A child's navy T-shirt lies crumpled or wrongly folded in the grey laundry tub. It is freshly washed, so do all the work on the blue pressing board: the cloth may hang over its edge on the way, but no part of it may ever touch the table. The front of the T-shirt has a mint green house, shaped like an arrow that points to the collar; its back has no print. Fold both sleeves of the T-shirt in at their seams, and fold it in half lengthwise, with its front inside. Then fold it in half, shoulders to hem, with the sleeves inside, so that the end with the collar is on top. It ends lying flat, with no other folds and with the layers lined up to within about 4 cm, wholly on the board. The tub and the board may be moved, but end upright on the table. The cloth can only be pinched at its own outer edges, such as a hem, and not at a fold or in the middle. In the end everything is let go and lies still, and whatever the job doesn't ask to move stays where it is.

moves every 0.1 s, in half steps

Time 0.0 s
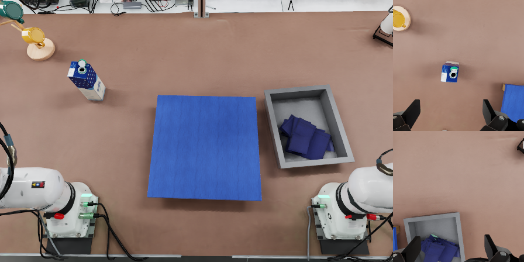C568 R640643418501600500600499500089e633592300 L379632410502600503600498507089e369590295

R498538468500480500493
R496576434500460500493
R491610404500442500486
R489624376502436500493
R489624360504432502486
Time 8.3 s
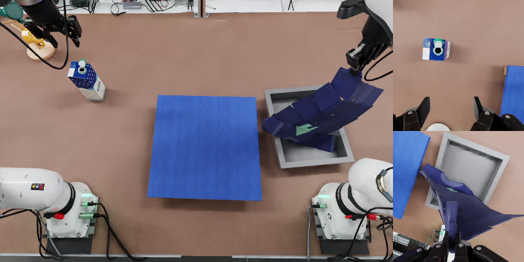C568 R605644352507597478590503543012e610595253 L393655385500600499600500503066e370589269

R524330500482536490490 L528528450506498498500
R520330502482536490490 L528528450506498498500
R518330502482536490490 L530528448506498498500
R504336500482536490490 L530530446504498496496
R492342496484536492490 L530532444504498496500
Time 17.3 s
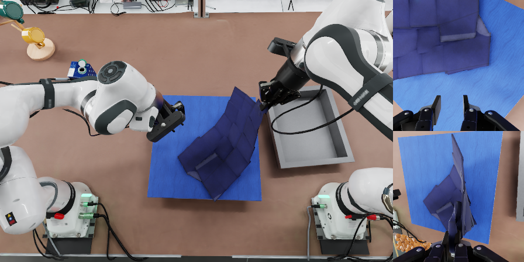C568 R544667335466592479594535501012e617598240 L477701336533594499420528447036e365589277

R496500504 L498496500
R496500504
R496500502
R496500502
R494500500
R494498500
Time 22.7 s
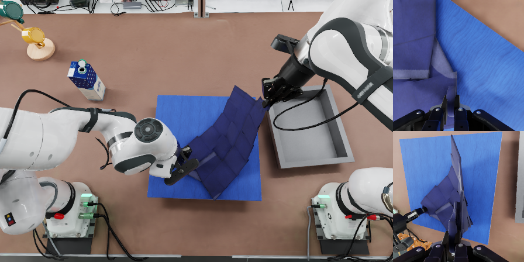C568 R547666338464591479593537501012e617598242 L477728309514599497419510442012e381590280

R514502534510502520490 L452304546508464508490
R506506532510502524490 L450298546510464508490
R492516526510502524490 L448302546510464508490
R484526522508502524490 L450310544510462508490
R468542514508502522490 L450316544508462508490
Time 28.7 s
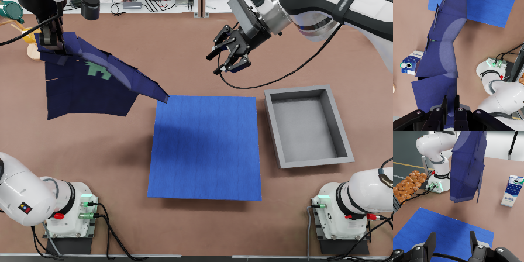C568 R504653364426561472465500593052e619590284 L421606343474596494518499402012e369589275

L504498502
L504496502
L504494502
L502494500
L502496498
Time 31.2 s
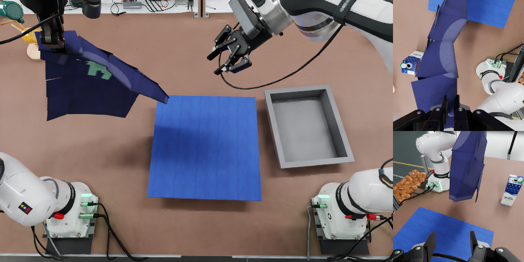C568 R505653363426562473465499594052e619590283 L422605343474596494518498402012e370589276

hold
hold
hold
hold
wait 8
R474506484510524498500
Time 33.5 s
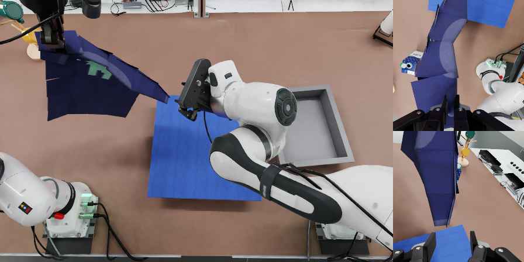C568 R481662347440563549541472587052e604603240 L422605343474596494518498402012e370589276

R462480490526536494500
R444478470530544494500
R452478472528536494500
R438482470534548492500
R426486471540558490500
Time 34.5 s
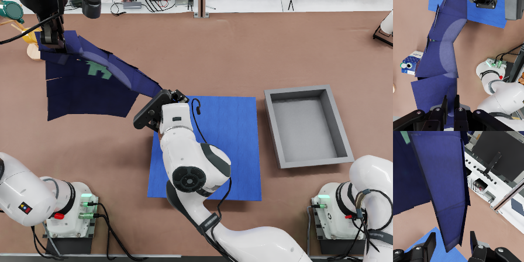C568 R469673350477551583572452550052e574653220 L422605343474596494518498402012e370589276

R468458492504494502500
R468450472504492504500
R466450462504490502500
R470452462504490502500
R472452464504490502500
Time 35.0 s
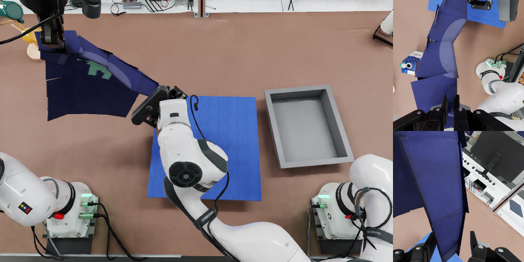C568 R467671352476550583572451550052e573652222 L422605343474596494518498402012e370589276

R478460468502492502485
R486474476498494502485
R496488486496498502467
R500498496496500500481
R502502504498500500464
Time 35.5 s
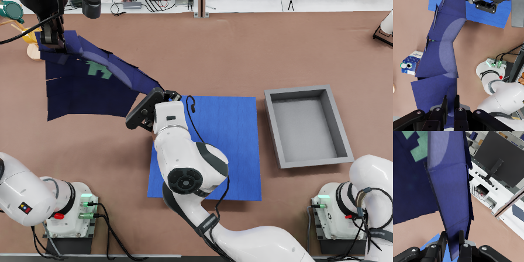C568 R464666348473550582571452552020e574649221 L422605343474596494518498402012e370589276

R502506506500500500478
R502508504502500500482
R502508504502500498484
R502506504502500500484
R502500506502500500484
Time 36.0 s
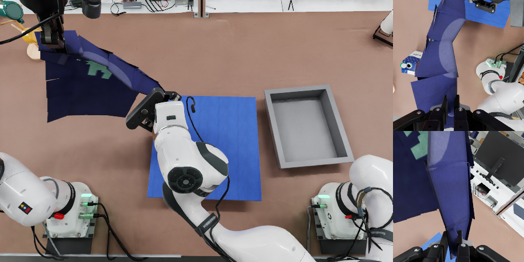C568 R464667348473551582571453552017e575649222 L422605343474596494518498402012e370589276

R502498506
R502498504
hold
hold
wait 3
R532466484488492490490 L508490488500506484490
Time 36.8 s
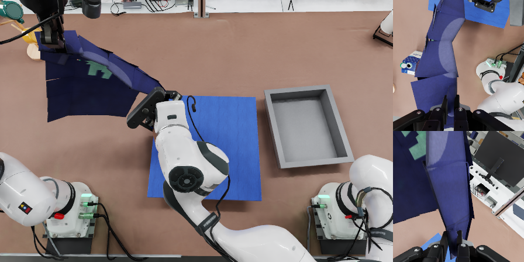C568 R465667348473550582571452552017e576647221 L422605343474596494518498402012e369589275

R564434468472482480490 L518480478500512466490
R596406447458474472490 L528472464498516450490
R615400427442470468490 L526466456500520442490
R621416407434466468490 L526472442500520446490
R621436397434466468490 L529484430502520452490
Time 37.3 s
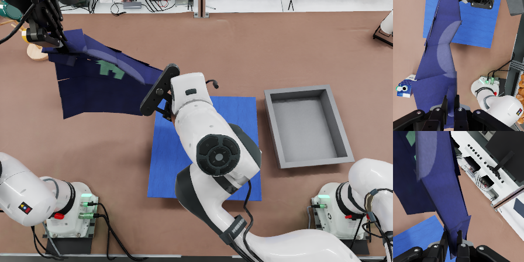C568 R479648343474564573559451564017e586633220 L427600338496600493511494401012e365589271

R615454387438466470490 L541504414500516462490
R611464379446470470490 L551516404500514470490
R609466373454472472490 L559526398500510478490
R607464371460474472490 L565530392500506482490
R607458373464474474490e598448517 L567530389500502484490
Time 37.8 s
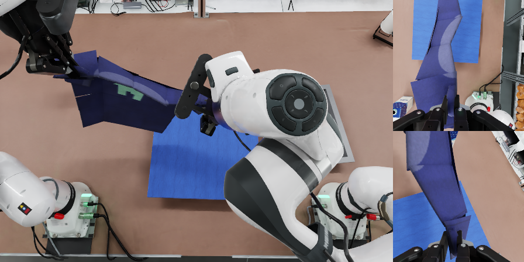C568 R503636321477588542539469586017e609614222 L438599320511599493501492400012e358591261

R607454377464474474490e590452521 L565530390500502484490
R605454381464476476490 L563528392500500484490
R601454385464476476490 L561528394500500484490
R595456389464476476490 L559530394500500484490
R591458391466478476490 L559532396498500486490
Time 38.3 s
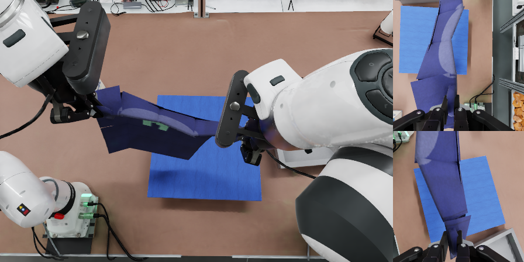C568 R522628298484596522525482595017e623610222 L451602301516598493499493400012e355593255

R589460393468478476490 L559534396498498486490
R587462395468478476490 L559536398498498486490
R589462395470478476490 L559536398498498488490
R589460395470478476490 L559534398498498488490
R583474397472480478490 L555544400498498488490
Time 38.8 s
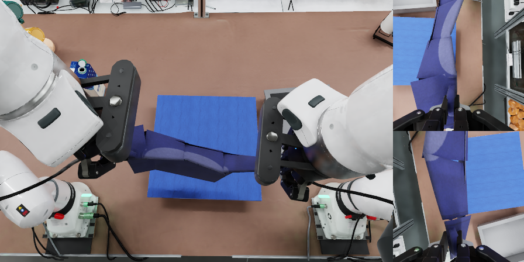C568 R538622278493600505514496599017e631608223 L463607281519598492497493400012e354595250

R579486399472480480490 L551554404498498488490
R557522418476484484490e544492512 L533576422498496488490
R539552430480488488490e542506498 L520594440498496490490
R522582444486494492490 L504606458498494490490
R516604452488498494490 L494614468498494490490
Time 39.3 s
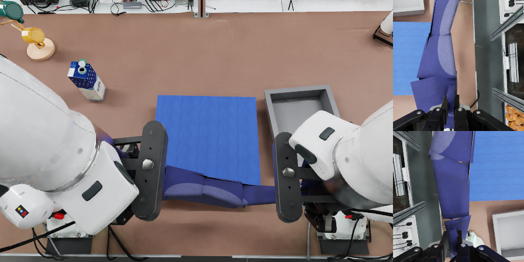C568 R546627265501600495504505600017e638608224 L470620268520598491495492400012e351598246

R510582468494502498490 L490584482498494490490
R506556480 L488554492500494490490
R506526488 L488524500500494490490
R504510490 L492508502500496490490
R502504490 L496504502498496490490
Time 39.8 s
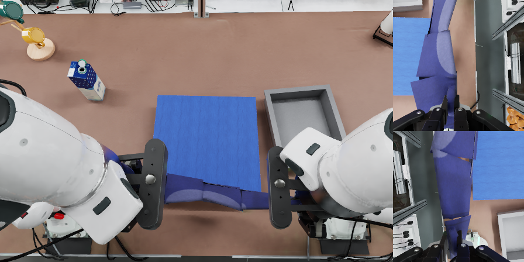C568 R547635263503600494505506600017e640611221 L469628266521598492497493400012e347601242

R502504490 L496504502498496490490
R504504492 L494506502498496492490
R504502496 L492504502
R504500498 L494502500
hold
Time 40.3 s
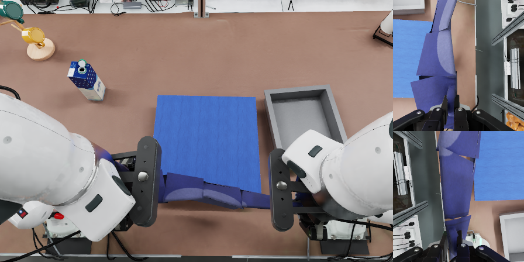C568 R547636262501600493505507600017e641612220 L468629266525597492499492400012e345602240

hold
hold
hold
hold
hold
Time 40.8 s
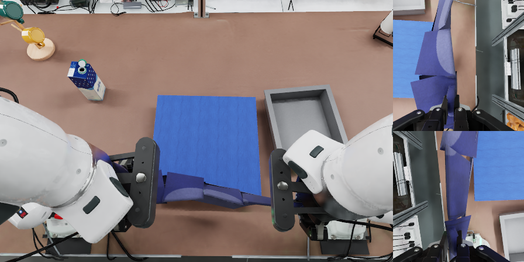C568 R547636262501600493506507600017e641612219 L468629266525596493499493400012e344603239

hold
hold
hold
hold
hold
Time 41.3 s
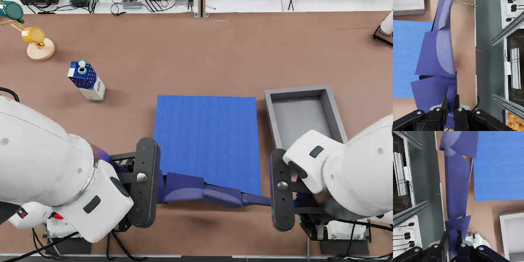C568 R547636262501600493506507600017e641612219 L468629266525597492498492400012e344603240

hold
hold
L500496500
L500494498
L500496500
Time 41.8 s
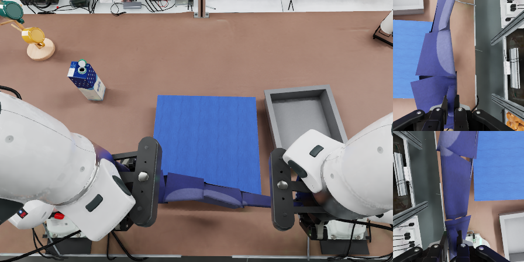C568 R547636262501600493506507600017e641612219 L469629266525597492498492400012e344602240

hold
hold
hold
hold
hold
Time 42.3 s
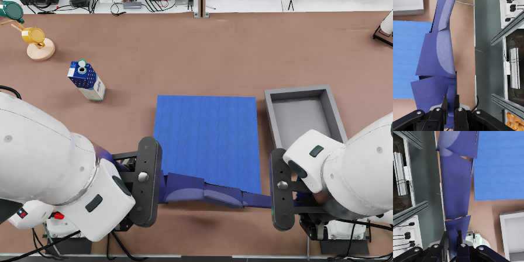C568 R547636262502600493506507600017e641612219 L469629266525597492498492400012e345602240

hold
hold
hold
hold
hold
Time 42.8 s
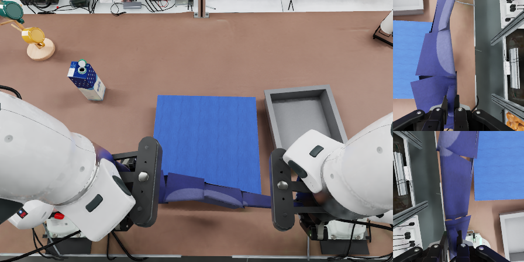C568 R547636262502600493506507600017e641612219 L469629266525597492498492400012e345602240

hold
hold
hold
hold
hold
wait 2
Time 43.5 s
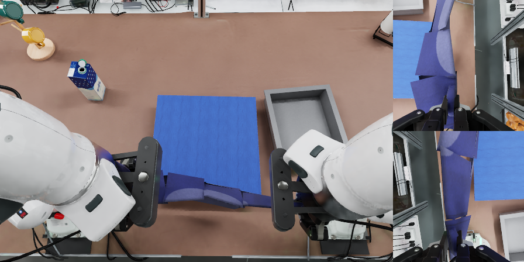C568 R547635262501600493506507600016e641612219 L469629266525597492498492400012e345602240

hold
hold
hold
hold
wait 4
R498510502492482496490 L502524486494518514490
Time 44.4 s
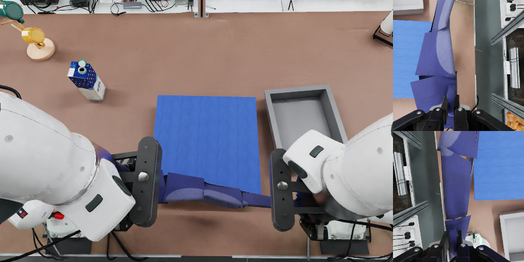C568 R547636262502600493506507600016e640612220 L468629266524597491497492400012e345602241

R496518506484466492490 L504550472488536526490
R494526528474454490490 L510570482480550534490
R494532548466448488490 L520582498472556538490
R499532582466460492490 L524564542470542528490
R505530608468474494490 L525544576470528518490
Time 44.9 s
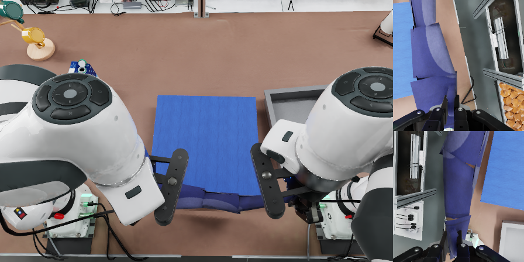C568 R546640268509597479484522596016e637605229 L468641267502597477476478405012e354595251

R507528626472486498490 L521524602472514508490
R507528632476492500490 L513512614474508502490
R505538632478492502490 L507514616476504500490
R505546630480494502490 L507520616476504498490
R505558626480494502490 L509534612476504498490
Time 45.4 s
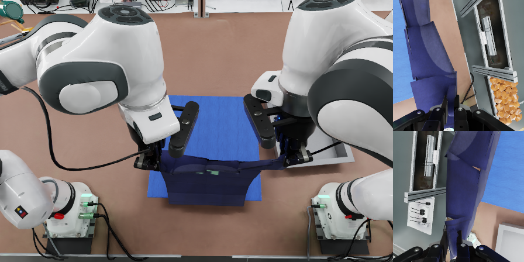C568 R547644291510592462482539590016e630595245 L470646289499592461475462411012e365590265

R505570624480494502490 L511546610474504498490
R505584620480494502490 L511560606474504500490
R503594616480494500490 L513570604474504500490
R503602612480492500490 L515578602474504498490
R503608610478492500490 L517582602474504498490
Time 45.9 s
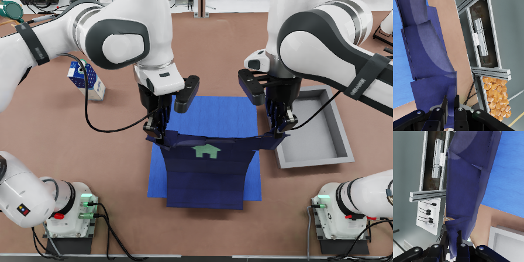C568 R548658312509585448482553583016e623590265 L470658309497585447475448418012e375589279

R503610610476492502490 L519586606476504496490
R501612612476492502490 L521588608478504496490
R499610616476492502490 L523592610478502496490
R495610618476492502490 L525592610480502496490
R493610618474492502490 L525592610480502494490
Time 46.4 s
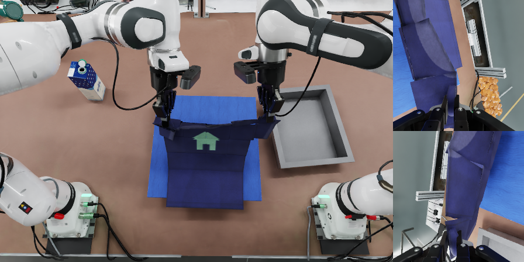C568 R550677331508575434482566573016e618592292 L470676328496576435476436427012e386594298

R491610616474492504490 L525592612480502494490
R491610614476492504490 L525590608480502494490
R489608610476492504490 L523586604480502494490
R489602602478492502490 L523580598480504494490
R491594594478492502490 L521574594480504494490
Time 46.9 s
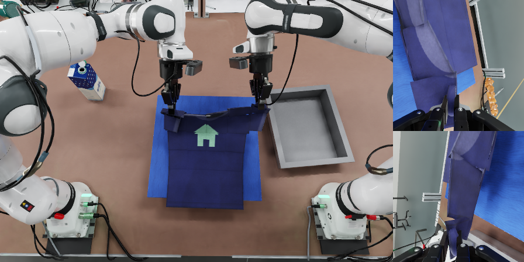C568 R549696351506562422481577560016e613606322 L472695347497568426476428435012e397606318

R493588588480490502490 L521570590482504494490
R493586584482490502490 L523568586482504494490
R491584582482490502490 L523566584484502494490
R489586580484488502490 L523566584484502494490
R487588580484488502490 L523568586484502492490
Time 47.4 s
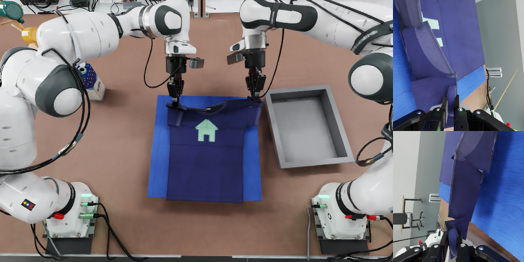C568 R550711365505551414480585549016e610627341 L474710361496560420478421442012e404624334

R485592580484488502490 L521568588484502492490
R484570558490490500490 L519546568488502490490
R484548536496490500490 L518524546492502490490
R486526518502490500490 L516502526498502490490
R488506506506490498490 L514484514500502492490
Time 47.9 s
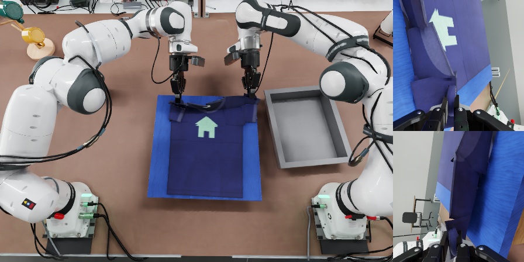C568 R549722374504542410479589541016e605649350 L475720370496554416477418448012e408642344

R492496502508490498490 L514476508502502492490
R494496498508490498490 L512478504500502492490
R494498496506492498490 L510486502500502494490
R498502494504494498490 L504494500
R502502494
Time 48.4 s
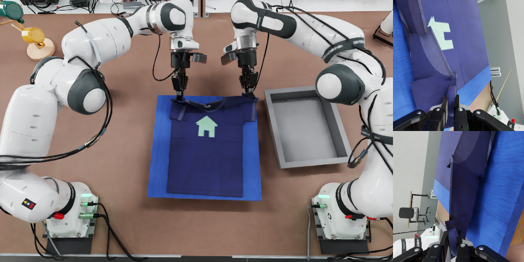C568 R547721374509546411478588543016e603649349 L477717371496555417475419447012e408642344

R506500498 L498504500
R508498500 L496504500
R506498500 L498504500
R506498498
R504498498
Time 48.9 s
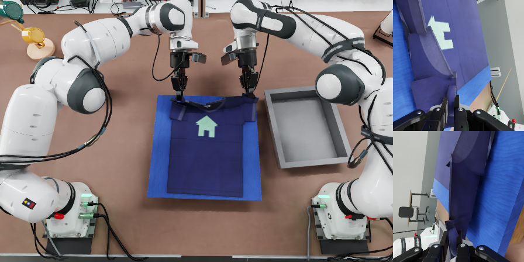C568 R548721375509546412478587543016e603649349 L476717371497555416474419448012e408643344

R502498496
R502500496
hold
hold
R496502500
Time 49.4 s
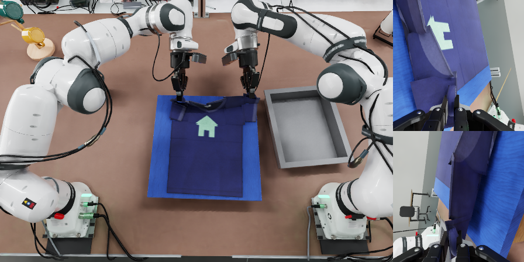C568 R549721374509545411478588543016e603648349 L476717371497555416474419448012e408643344

R494502502
R494502502
R494502502
R496500502
R496500500
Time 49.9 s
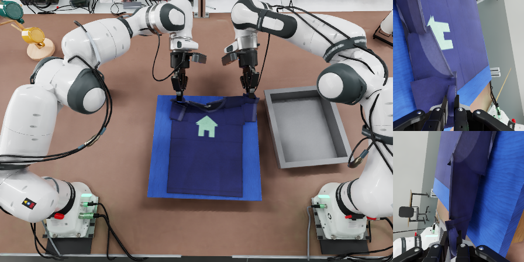C568 R548721374509546412478587543016e603648349 L476717371497555416474419448012e408643344

hold
R494502516512500500490 L500504512514500500490
R492502534524500500490 L500508526528500500490
R496500530522500500490 L502506524528500498490
R502496520516498498490 L498498512520500498490
R508498508508496496490 L494496500510500500514
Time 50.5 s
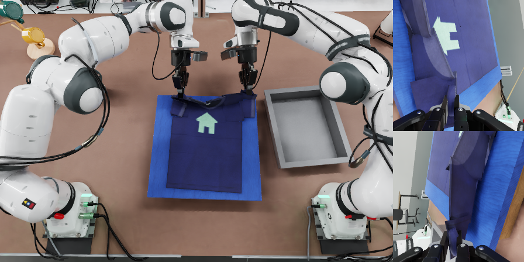C568 R546721378507554416478583551016e603645348 L477718375497563422473425440012e408639343

R510506502504496496490 L492500496506500500506
R510510502 L492506496504500500524
R508510502 L494508498504500500514
R506508502 L494470512524500500516
R502504502 L496432526544500500507
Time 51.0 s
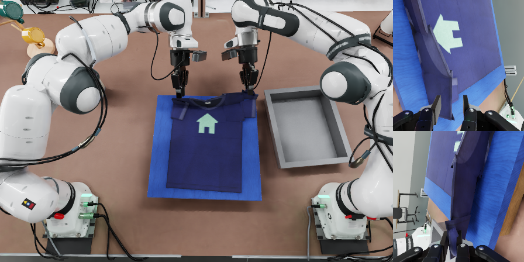C568 R547721378508554416478583552016e603644348 L477718377498568426473429435035e407634340

R500504504502498500514 L496396522562496500500
R498504506504498500511 L492374508572494501500
R498514528518500500511 L484404482558466514500
R500522548534500500500 L476446462542438522500
R502514560544500498500 L474490454526414526500
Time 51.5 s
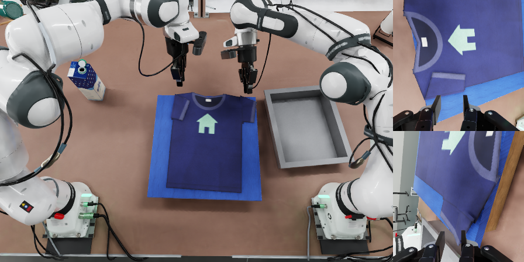C568 R547725382508560421478579558027e603644348 L479700380502589455482456412035e400610323

R506498560550500498500 L474520458518404526500
R506472550550508492509 L482526462514398524500
R508454538552518490509 L490518462514396522500
R510438510544546480510 L498508462514402518500
R512428484536570474500 L500500462512410516500
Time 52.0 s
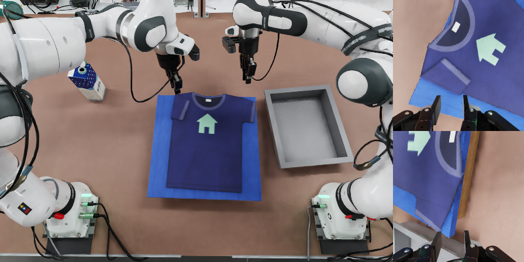C568 R546722395505584446489554583036e606626339 L474704375510596473545472415035e393599308

R512424464528588472500 L500496466512416514500
R506424452524598476500 L498496472512420516500
R506434442522602476500 L498496478512424516500
R504442436522602478500 L498498480512428516500
R503458422522602478500 L502498484510434514500
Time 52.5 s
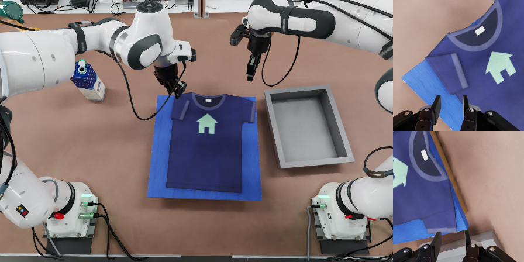C568 R548711391496592461539537584037e611606323 L472705370510598485577482439035e388594300

R501470414524604478500 L502498486510438512500
R501478406524604480500 L502496488510440512500
R501482402524604480500 L502496488510442510500
R501482400526602482500 L504494488510444510504
R503482404526602482500 L504494488510444510500
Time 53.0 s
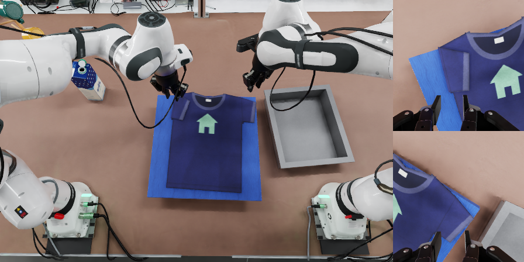C568 R549708375493598484589513544037e617593297 L471706367506600494595493469037e386593296

R505482408528602480500 L504494488510444510500
R507482412528602478500 L506494488510444510500
R504484438520574486500 L508494492506458506500
R500484464512544494500 L510494496504472504500
R498486490506524500500 L510492500502482502500
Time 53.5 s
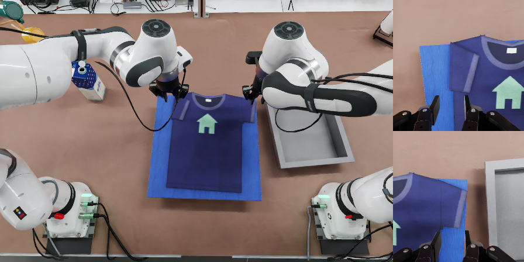C568 R550707362500600498600500503037e622590281 L470706365501600499600499490039e386592294

R496488506504514500500 L510492502502486500500
R490490510502512500500 L512492502502488500500
R490490510502510500500 L512492502502488500500
R488490508500508500500 L512492502502490500500
R490490506 L510492502502494500500
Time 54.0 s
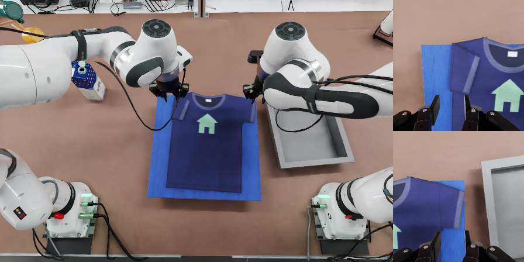C568 R551706362500600500600500497037e622589280 L470706365501600500600499496039e386592294

R490492504 L510494502
R494498502 L508496502
L504498504
R500504498
R500504498
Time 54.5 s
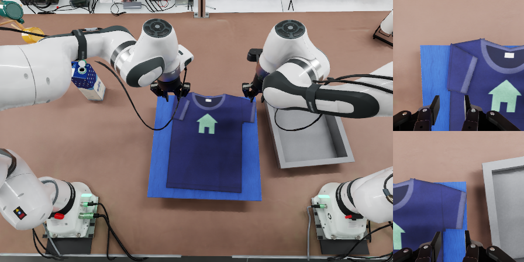C568 R550705363500600500600500496037e622589280 L471705365502600501600498496039e386592294

R500504500
R498504500
R498504502
R498504502
hold
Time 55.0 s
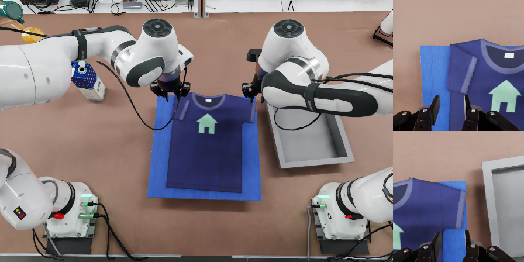C568 R550706362501600499600499497037e622590280 L471705365502600501600498496039e386592294

hold
hold
hold
hold
hold
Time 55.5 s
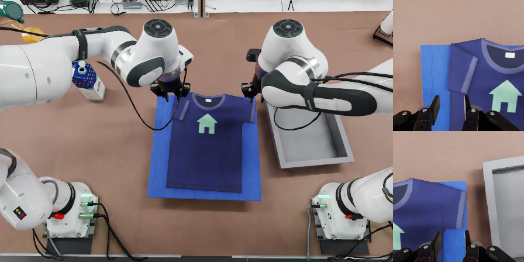C568 R549706363501600499600499497037e621590281 L471705365501600501600499496039e386592294

hold
hold
hold
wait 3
R508540498502510502500 L506542506500504500500
R516580500502520502500 L512582514500506500500
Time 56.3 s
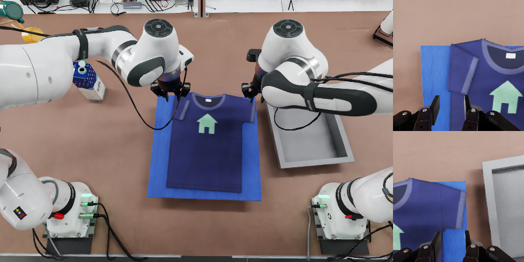C568 R550707363500600499600499495037e621590282 L471707366501600501600499496039e387593296

R520614500502526502500 L518616520500508500500
R522636500502528500500 L522638522500510498500
R514624500500522500500 L518624516500510498500
R504606502500516502500 L512602510500508498500
R498582502500508504500 L508572506
